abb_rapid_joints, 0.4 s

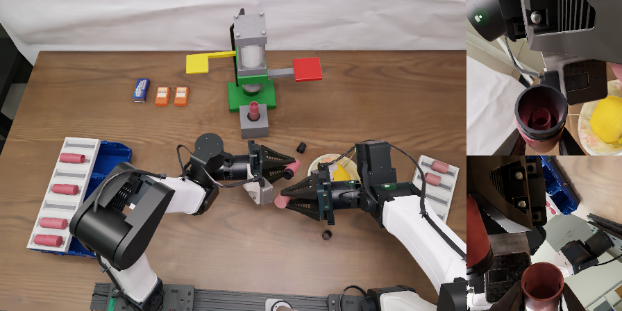R joints 9 76 35 -21 -75 68, 207 -51 186, -3 97 -22, -62 -20 -76, 25. L joints -28 105 35 64 56 62, 288 -57 173, 11 -99 -6, -56 -1 -83, 23. Camera -6 -4 856, 41 10 -90, 6 -100 -8
T_ROB_R: MoveAbsJ [9.3,76.4,35.0,-20.7,-75.4,67.6], vmax, fine, tool0;
T_ROB_R: g_MoveTo 25.0;
T_ROB_L: MoveAbsJ [-28.3,105.5,35.4,63.8,56.4,61.9], vmax, fine, tool0;
T_ROB_L: g_MoveTo 22.5;

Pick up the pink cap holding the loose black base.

T_ROB_R: MoveAbsJ [9.3,76.4,35.6,-20.8,-75.3,67.0], vmax, fine, tool0;
T_ROB_R: g_MoveTo 19.2;
T_ROB_L: MoveAbsJ [-28.3,105.5,35.4,63.9,56.4,61.8], vmax, fine, tool0;
T_ROB_L: g_MoveTo 16.2;
